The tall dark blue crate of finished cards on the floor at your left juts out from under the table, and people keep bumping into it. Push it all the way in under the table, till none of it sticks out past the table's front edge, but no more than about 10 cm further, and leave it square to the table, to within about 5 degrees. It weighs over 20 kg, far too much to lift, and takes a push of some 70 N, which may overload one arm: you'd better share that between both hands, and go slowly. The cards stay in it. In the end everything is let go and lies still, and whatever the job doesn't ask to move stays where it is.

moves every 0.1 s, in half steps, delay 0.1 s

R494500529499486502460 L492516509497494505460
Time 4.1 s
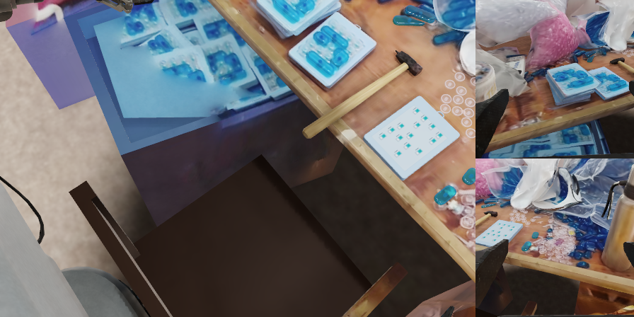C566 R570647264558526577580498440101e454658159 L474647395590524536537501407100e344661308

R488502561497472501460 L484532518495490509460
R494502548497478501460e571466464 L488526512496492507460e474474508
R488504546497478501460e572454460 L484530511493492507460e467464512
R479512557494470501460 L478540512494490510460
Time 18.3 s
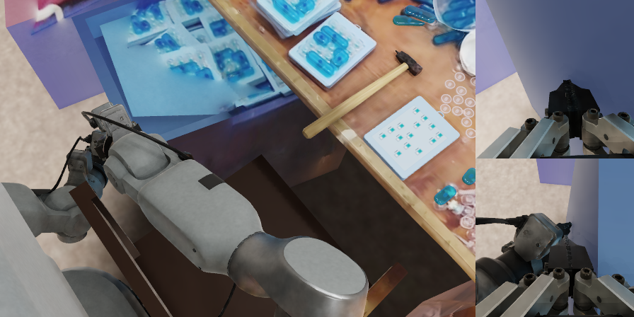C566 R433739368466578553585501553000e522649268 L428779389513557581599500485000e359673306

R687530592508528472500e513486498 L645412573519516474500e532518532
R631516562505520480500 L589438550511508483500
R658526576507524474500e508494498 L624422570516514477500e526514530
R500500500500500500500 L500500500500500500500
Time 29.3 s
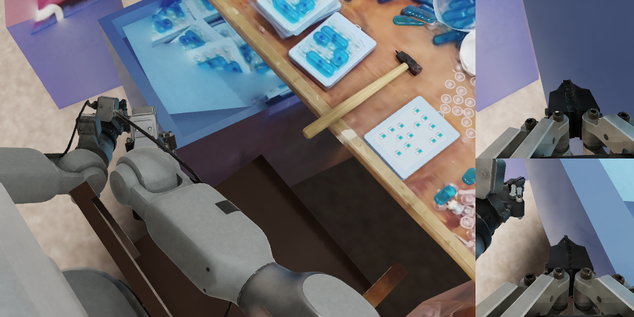C566 R458739369493579560599499514000e525654258 L431774411509555583600499490000e363674319

R494508499501508503500 L481508554
R504506500501514503500 L487514563498496503500
R498510499498510503500 L485508554500494504500
R497506501 L497502524500498500500
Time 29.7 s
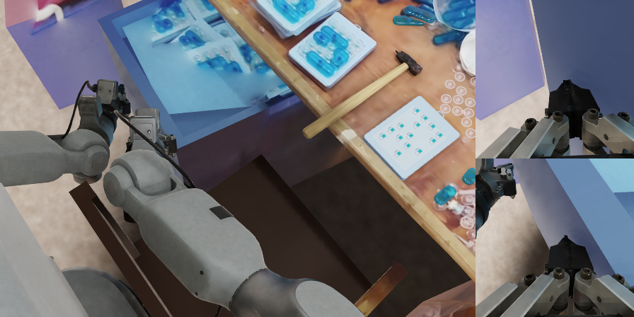C566 R459741369497579561600499505000e523657257 L429776423506554584600501493000e366674324

R502502504500500500500 L505502503
R512500507501502498500 L514496504501502498500
R520500510502504497500 L522490506502502497500
R535496515503506495500 L534482509503504495500
R551494520504508493500 L546474512504506490500
R562490524504510490500e503502492 L559470515505506489500
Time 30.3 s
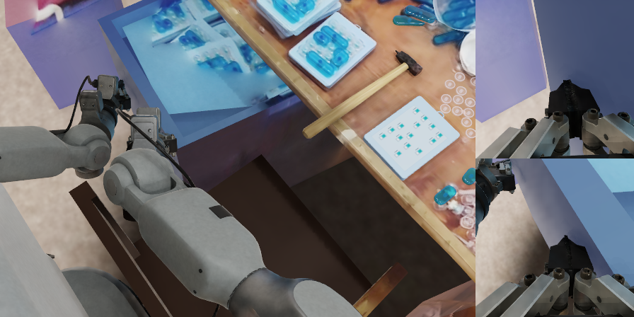C566 R459741369498579561600500504000e522657257 L428776425505555584600501493000e367675325

R576488528505512489500e503502492 L569464517507508488500e514506499
R583486533507514488500 L576460518507510488500
R591484535508514486500 L582456520508512486500
R594482534508516486500 L586452518508512486500
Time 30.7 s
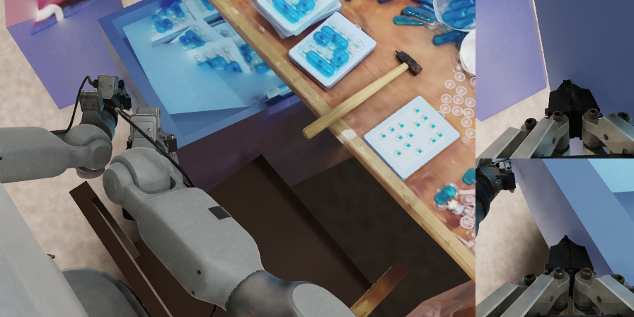C566 R459741369498580561600500504000e521658256 L428776425505555584600500494000e368675324

R598480535508516486500 L588450517509512485500
R600478536508516486500 L590448518509512485500
R605478536508516486500 L594448518509512485500
R606478537508516486500 L598448520509514485500
R608478538508516486500 L597448522509512485500
R605478539508514486500 L597448522508512486500
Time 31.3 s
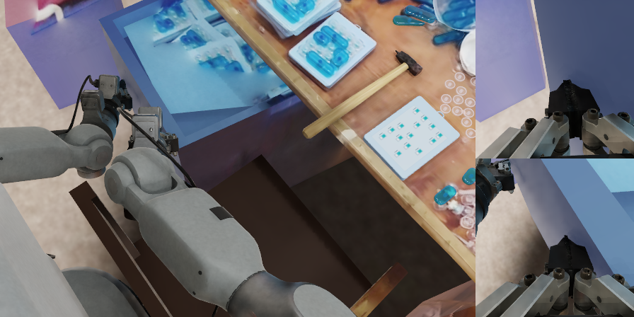C566 R461741370498579561600500503000e521658256 L430776425505555584600500494000e368675324

R603478538508514486500 L595448521508512486500
R601480539508514486500 L594448523508512486500
R601482539508514486500 L592450522509512485500
R601480539508514486500 L592450522509512485500
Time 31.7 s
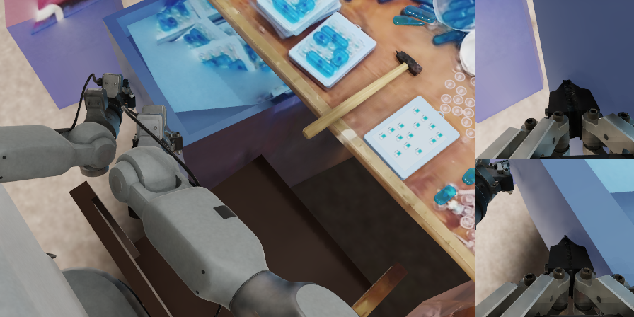C566 R463740370499579561600499503000e522658256 L431775425505555583600500493000e369676325

R602478537507514485500 L592448522508512486500
R602478537506514487500 L592450522508512486500
R602478537507514488500 L593448520508510486500
R601478539507514488500 L593448517509510485500
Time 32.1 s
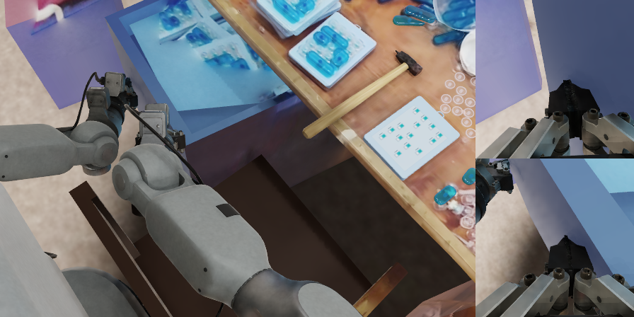C566 R464740371499579561600499503000e523657256 L433775426506555583600500493000e370676325

R615478543509516485500e520480503 L592448519509512485500
R602478540508514486500 L595448521509512485500
R603478538508516486500 L595448521508512486500
R601474534508514486500 L594448518508512486500
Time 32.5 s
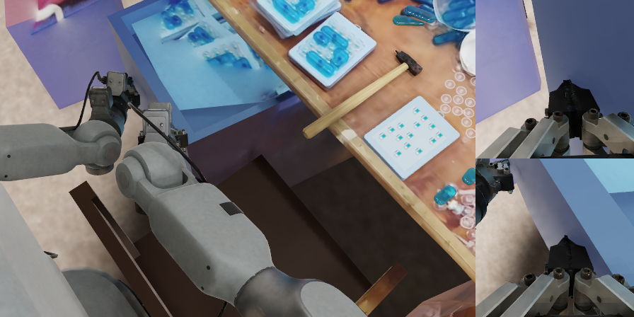C566 R465740372499579561600499503000e523656257 L434775426505555583600500494000e371676325

R616474541509516485500e520480498 L593448517508512486500
R603478538508514486500 L595446517508512486500
R602480540508514486500 L595446517509512485500
R601478539508514486500 L594446516509512485500
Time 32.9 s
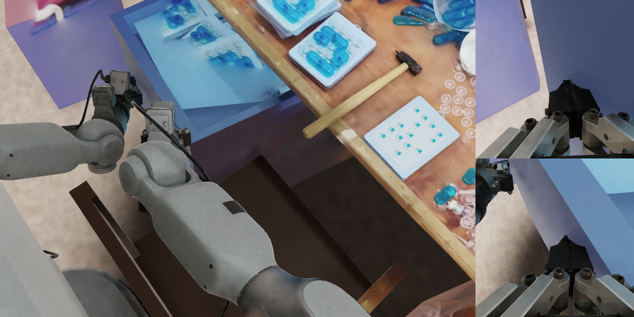C566 R466740372499579561600499503000e524655257 L436774426505555583600500493000e371676326

R615478545508516486500e518482502 L608442520511514483500e524508503
R605480539507514488500 L597448522509512485500e526510504
R624478546509516485500e519480500 L598448520509512485500
R611480541507516485500 L600446517509512485500
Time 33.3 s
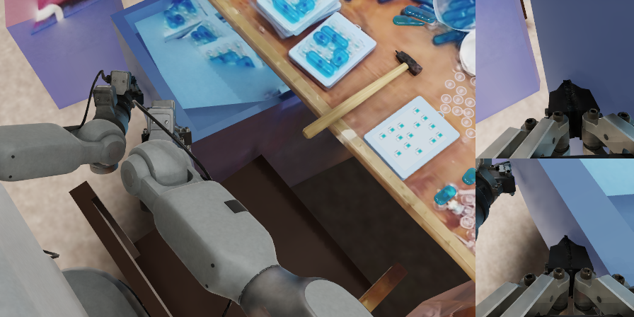C566 R466739372498579561600500503000e524655257 L436774426505555583600500494000e372677325

R607480536507516485500 L597446515508512486500
R624480543508518484500e518482502 L597446515508512486500
R611482541507514485500 L600446517509512485500
R610478535507514485500 L598444516509512485500
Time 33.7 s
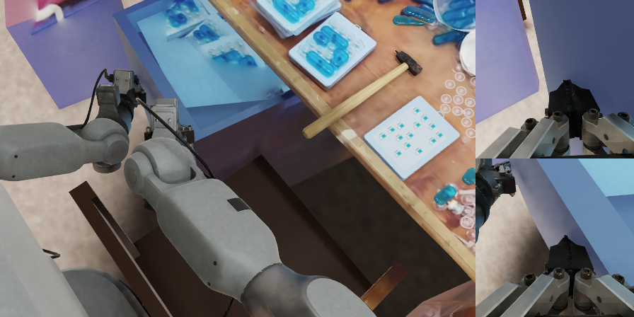C566 R468739373498579561600500503000e525654257 L437774426505555583600501494000e373677325

R608472531508514486500 L612440520511514483500e523506512
R609472532509516485500 L600448522508512484500
R611474533508516484500 L625440530510516480500e533508516
R629474542509518482500e521478496 L623438536512516481500e534508517
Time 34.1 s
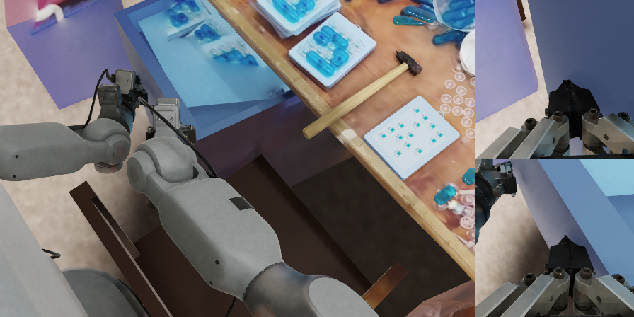C566 R468739373498579561600500504000e525654257 L438773426504555583600500494000e373677325

R613478537509516485500 L632440534510516480500e538510519
R635476548512518481500e519478500 L601446530508510484500
R612480539507516485500 L653432550512516477500e548512525
R615476538507516485500 L605444536509508485500
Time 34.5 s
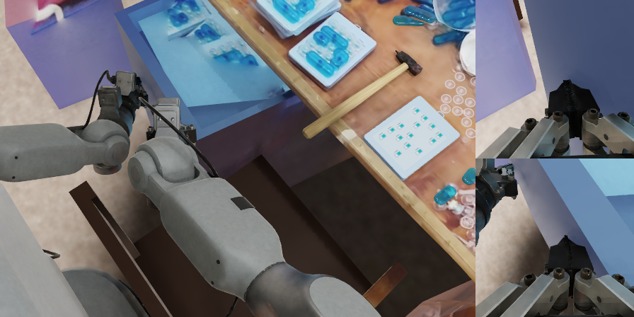C566 R469739373497579561600500504000e526653257 L438774425505556583600501493000e373677325

R613474534508516484500 L630438548512516481500e543510522
R614476535508516484500 L619436547512512481500e540510520
R629474542511518483500e519482495 L621440551512512481500e545510523
R500500500500500500500 L500500500500500500500
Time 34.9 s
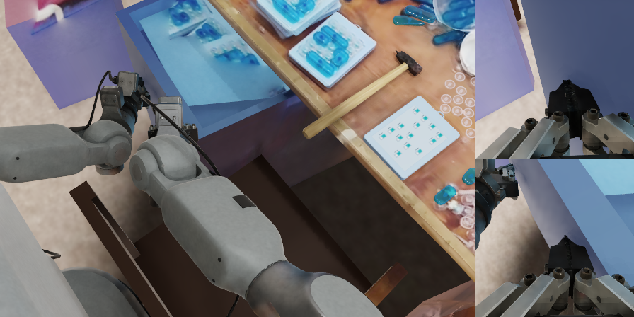C566 R469739374497580560600500504000e526653258 L438774423505556583600501493000e373677325

L500500500500500500500
R512498503 L489496498
R511498502 L474512489
R511498502 L489506495
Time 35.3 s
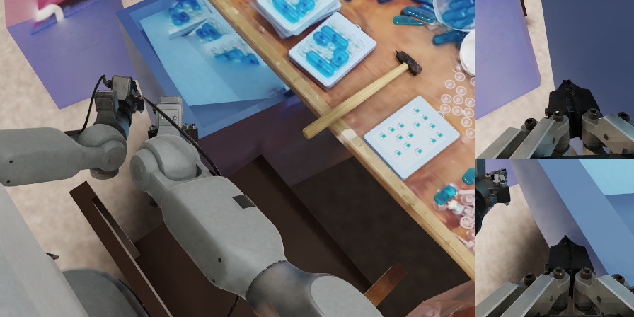C566 R469739374498580561600500504000e526653258 L436774422504556583600502494000e371677323

R510498504 L492504497
R510498504 L492504497
R510498504 L491506499
R510498504 L492506497
R510498504 L494504499
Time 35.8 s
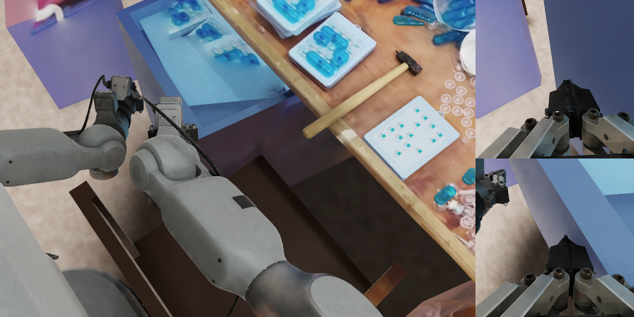C566 R469739374498580561600500504000e526653258 L436775422504556583600502494000e371677323

R510498504
R510498504
R510498504
R510498504
R502502497510506499500 L503498502
R494508491519512500500 L506496509501500498500
R493518489522514499500 L509494515
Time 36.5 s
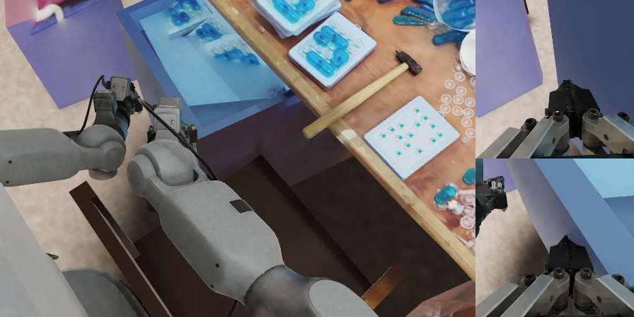C566 R469738374500576565600499501000e525655256 L435775422503557582600502494000e371677324

R490524486521512501500 L510492518504502498500
R493526489520512503500e467550458 L509492520
R495528492518512502500e461550460 L506494518504502498500
R500522496510508504500 L512492515
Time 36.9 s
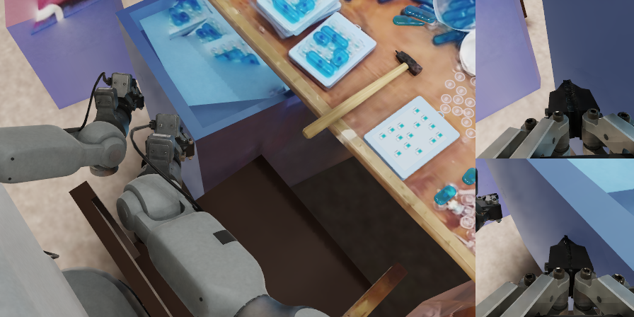C566 R470740374508564577600499491000e521662249 L436774425505555583600501493000e372677325

R506512499 L513492510
R515500507501502498500 L523488509502502497500
R524496508500504496500 L525486509503502495500
R538492511501506494500e494510487 L531482510504504493500
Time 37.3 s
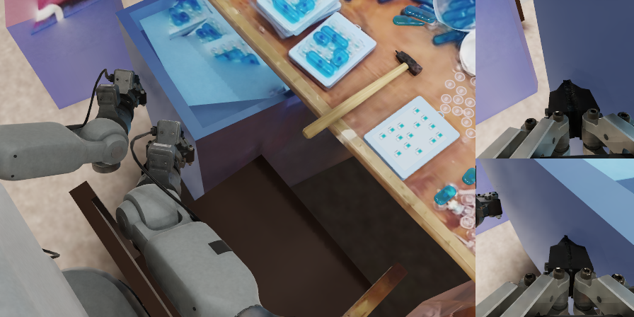C566 R470742374509562578599501489000e518665247 L438773427506554584600500493000e373677325

R553488514503508495500e494510482 L539478513503504492500
R565486517505512496500 L548474513504506490500
R579482521505514491500 L559468515506508490500
R585480522506516490500 L563462516506508490500
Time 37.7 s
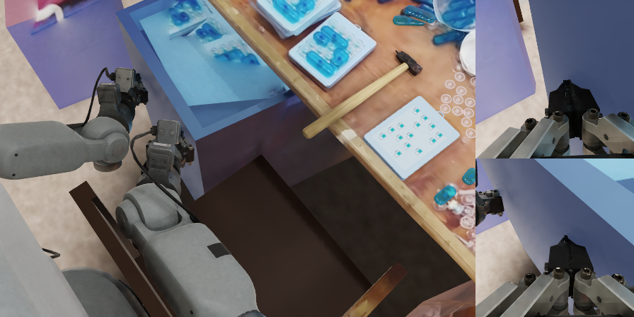C566 R470742374509562578599501489000e517667245 L439773427506554584600499493000e373677326

R592478526507516488500 L569458517507510488500
R598478528507516488500 L573454515507510488500
R601476527507516488500e505500491 L576452514508510486500
R602474525507518488500e505500489 L580450514508510486500
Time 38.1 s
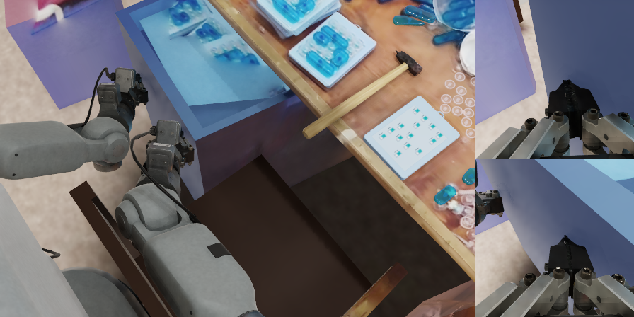C566 R470742374509562578599500489000e517667245 L439773427506554584600499493000e373677326

R606470523506518490500 L582450515508510486500
R608466520506518487500 L586450518508510486500
R610466521507518488500 L589450520508510486500
R629464528508520486500e519490488 L591450521508510486500
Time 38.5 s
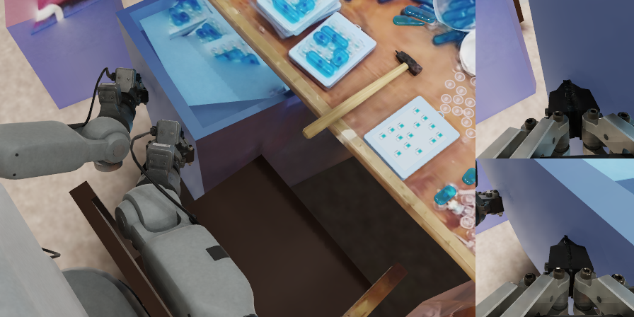C566 R470742374509562578599500488000e516668244 L439773427506554584600499494000e373677326

R617468528507518488500 L592448519508512486500
R646464538509522485500e517490492 L590446514508512486500
R634466538508520484500e514492492 L589442508509514485500
R638468538508522486500e515490495 L589442508509514485500
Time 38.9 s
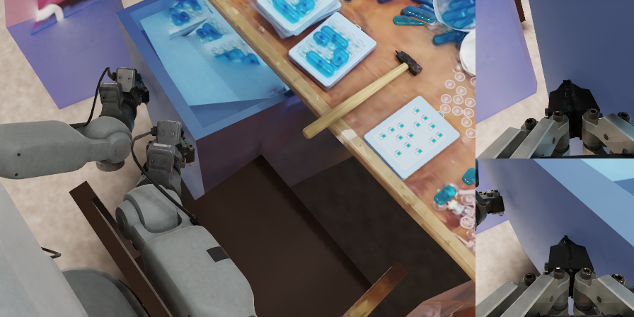C566 R471742374509562578599500489000e516668243 L439773427505555584600500494000e374677326

R637468540508522486500e515490498 L603436512511514483500e513506498
R616474534506518490500 L590446514509512485500e518508497
R661466555509524485500e515488502 L589448515509512485500
R641470549508520486500e511492502 L588448517509514485500
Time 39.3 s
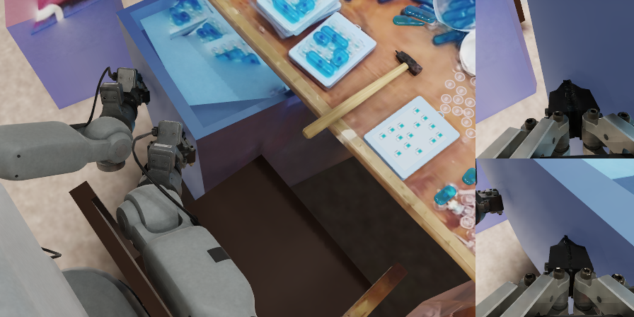C566 R471742373509562578599500489000e516669243 L440772427505555584600500494000e374678325

R640474547507522488500e511490505 L588448514509514485500
R619476540506518490500 L589446512508512486500
R669472562509526485500e514488511 L588446510508512486500
R645472554508522486500e509492508 L588446510509512485500
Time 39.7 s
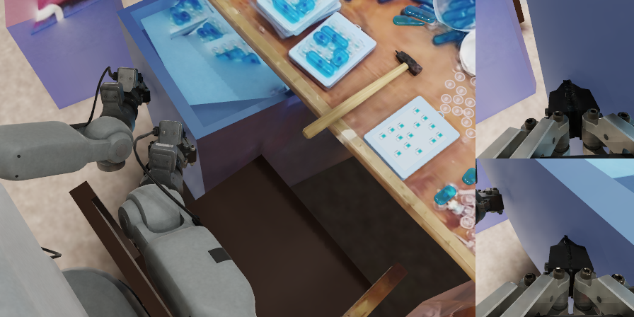C566 R471743374509562578599500489000e515669242 L440772427505555584600500494000e374678325

R648476554508524486500e510490511 L587446511509512485500
R626478547507518488500 L589448512509512485500
R671474566511526483500e512488515 L589448512508512486500
R628472544507520485500e509492505 L590448514508512486500
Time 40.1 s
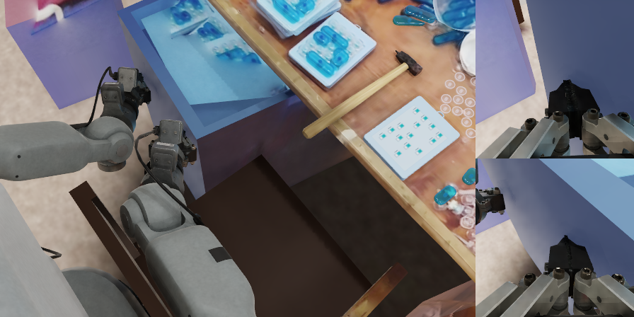C566 R469743374506562578600502491000e515669242 L441772427505554584600500494000e374678325

R677466564510528480500e512488512 L588450514508512486500
R625470544507520488500 L590450514508512484500
R681466569511528483500e513486513 L589450515508512484500
R629468547508518486500e509492505 L591450516508512486500
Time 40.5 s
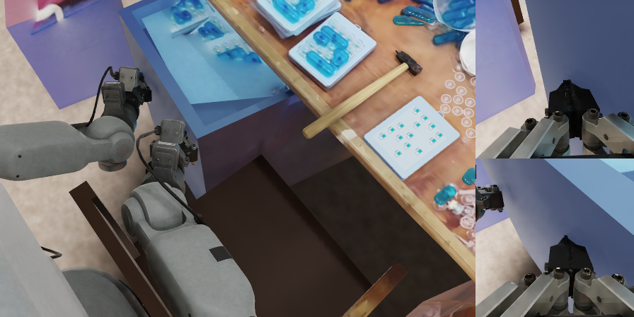C566 R469744374507563577600501490000e515669242 L441771427505554584600500494000e374678325

R681460569512528481500e513488510 L607444521509514482500e524506510
R628466548510520487500 L591452521509512485500
R684458576513528482500e514486516 L588448514508512486500
R653464561509522485500e509490512 L586446509508512486500
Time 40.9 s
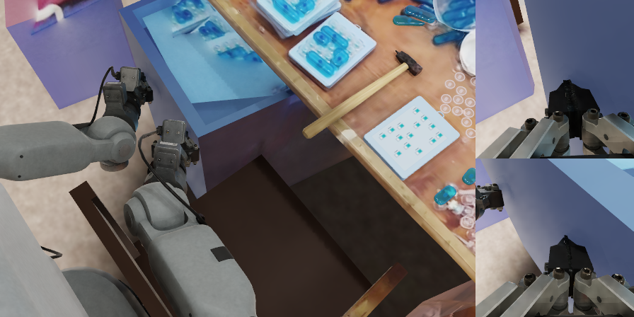C566 R472745375508563577599501490000e515669242 L442771427505554584600499494000e375678325

R633468551508522486500e508490514 L585444503507512485500
R632468553508522486500 L584444505508512484500
R674462568512528481500e513486517 L582448508508512486500
R500500500500500500500 L500500500500500500500
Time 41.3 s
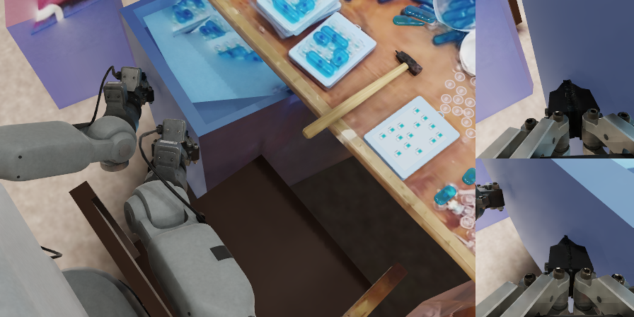C566 R469745374506564577600501491000e514670242 L443770426506554584600499493000e374678324

R500500500500500500500
R490498496 L507496500
R468504487498494503500 L509494501
R485504493 L509494501
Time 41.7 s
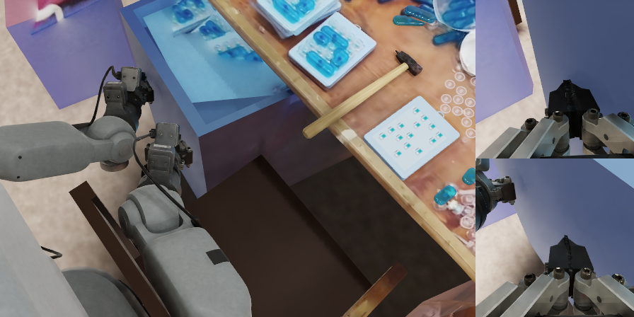C566 R468745373505564577600502492000e514670242 L443770426506554584600499493000e374678324

R490502496 L509494501
R490502496 L509494501
R490502496 L509496501
R493502496 L507496500
R497502498 L506496501
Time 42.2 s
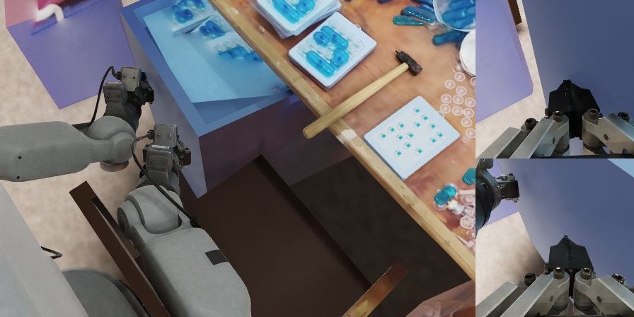C566 R467746373504564577600502493000e514670242 L443770426506554584600499493000e374678324

L506496501
L506496501
L506496501
R505492503501504498500 L496504491
R512486507504510498500 L486512484500502500500
R510482511504510498500 L490528486499504502500
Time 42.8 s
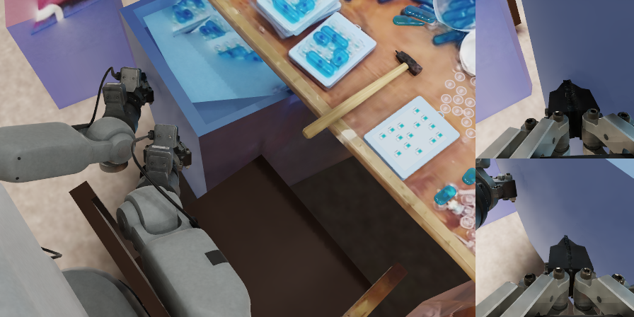C566 R468745373507564577600501491000e513670242 L443770426507554584600498492000e374678324

R504482512503510499500 L493540493500502504500
R507486511503506499500 L496530500
R509492508 L502512504
R519494507503504499500e494506491 L507498507500502500500
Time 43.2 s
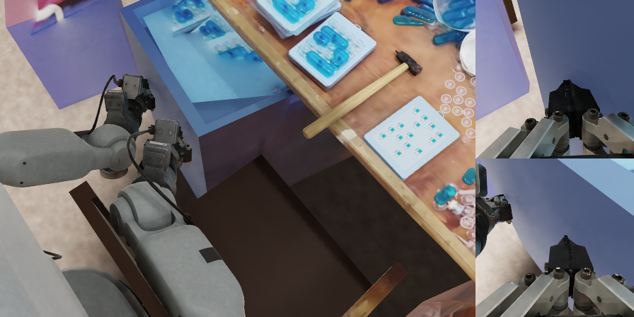C566 R470743374511563577599500485000e512671242 L444775424509554584600499491000e376679323

R530492509502506497500e492508490 L516492508502504497500
R532496508502506497500 L530484509503504495500
R539492513503506495500 L541474509504506493500
R552490515503510495500 L552468511505506491500
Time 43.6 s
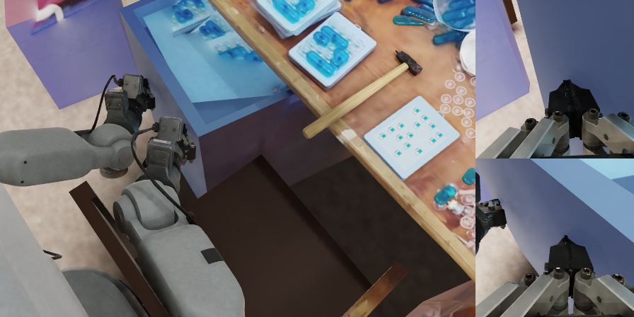C566 R472742375513562578599500484000e511672241 L444775425509554584600499490000e376679324

R564486518504512493500 L564460514505508489500
R571482518505512491500 L569458517506508487500
R578480518505514491500 L576454518508510486500
R583478518506514490500 L580450519508510486500
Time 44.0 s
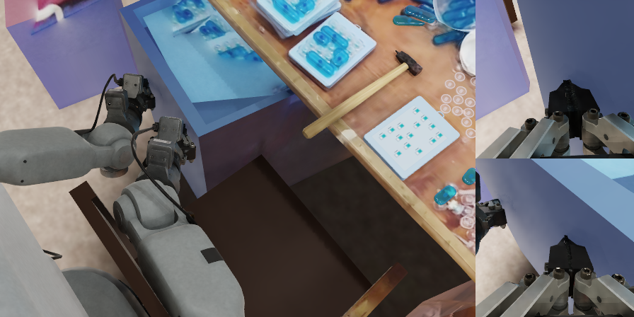C566 R472742375513562578599500484000e511672241 L444775425508554584600499491000e376679324

R586476518506514490500 L583448518508510486500
R589476520506514490500e506498494 L586448518508512486500
R592476522506514490500e506498494 L588446517509512485500
R595474521506516490500 L591444516509512485500
R599472519506516490500 L593442517509512485500
